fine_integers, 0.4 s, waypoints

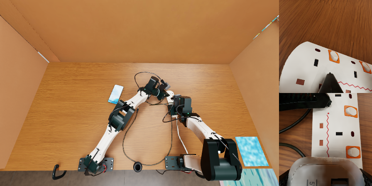R 351 -242 47, 57 8 -82, 15 -99 1, 66. L 441 -220 39, -1 -89 -45, -87 -21 45, 0. Camera 63 12 851, 44 -2 -90, -1 -100 2
35074,-24222,4705,-29521,-2305,-9339,6562,44050,-21979,3933,18121,-10558,6353,0

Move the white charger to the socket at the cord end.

35110,-24222,4759,-29521,-2305,-9339,9154,43998,-20368,7042,18148,-10562,6438,0
